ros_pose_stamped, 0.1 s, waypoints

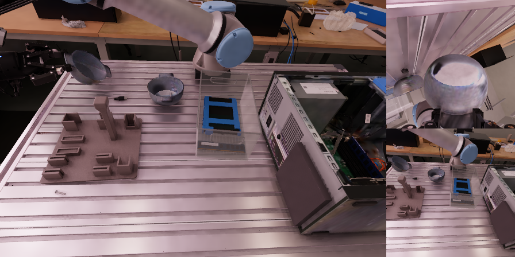R 151 -476 121, -39 92 -8, -86 -33 39, 49. Camera 760 -126 466, -68 6 -73, 4 100 5
pose: {position: {x: 0.1513, y: -0.4757, z: 0.1207}, orientation: {x: -0.522, y: 0.518, z: 0.628, w: 0.254}}
gripper: {position: 0.0495}

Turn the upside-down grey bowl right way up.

pose: {position: {x: 0.1531, y: -0.4673, z: 0.1172}, orientation: {x: -0.605, y: 0.409, z: 0.599, w: 0.327}}
gripper: {position: 0.0090}
